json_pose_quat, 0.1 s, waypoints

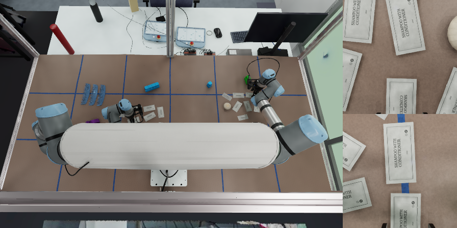R 593 -699 33, 0 0 -100, 100 -9 0, 58. L 362 291 35, 0 0 -100, -96 -30 0, 58. Camera -160 4 1564, 35 -1 -94, -1 -100 1
{"right": {"position": [0.593, -0.699, 0.033], "rotation": [0.002, -0.737, -0.676, -0.001], "gripper": 0.058}, "left": {"position": [0.362, 0.291, 0.035], "rotation": [0.000, 0.805, -0.593, 0.001], "gripper": 0.058}}

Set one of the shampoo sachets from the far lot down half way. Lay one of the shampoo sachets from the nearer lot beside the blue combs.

{"right": {"position": [0.594, -0.697, 0.032]}, "left": {"position": [0.362, 0.290, 0.035], "rotation": [0.001, 0.804, -0.594, 0.002]}}
